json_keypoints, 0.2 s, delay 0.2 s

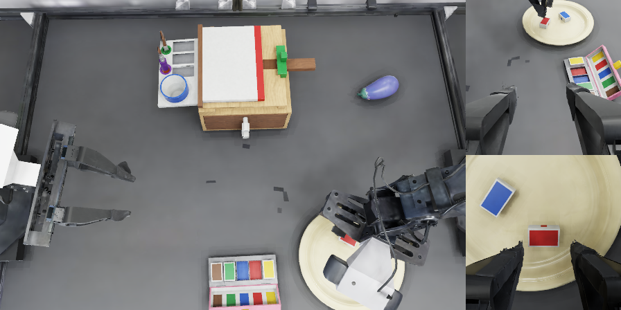R -63 -178 56, -12 9 -99, 49 87 2, 37. L -17 153 207, -9 -92 -39, -99 10 0, 40. Camera -116 8 679, 30 1 -95, -1 -100 -1
{"right": {"points": [-48.6, -188.2, 174.6, -76.9, -202.8, 55.4, -48.7, -152.8, 56.4]}, "left": {"points": [-6.5, 263.4, 253.8, -47.0, 156.3, 207.2, 12.3, 150.3, 207.5]}}

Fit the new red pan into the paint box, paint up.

{"right": {"points": [-46.2, -192.3, 170.8, -75.2, -209.1, 51.9, -46.1, -158.3, 52.1]}, "left": {"points": [2.7, 276.0, 250.8, -37.3, 166.2, 210.5, 22.4, 160.8, 210.6]}}
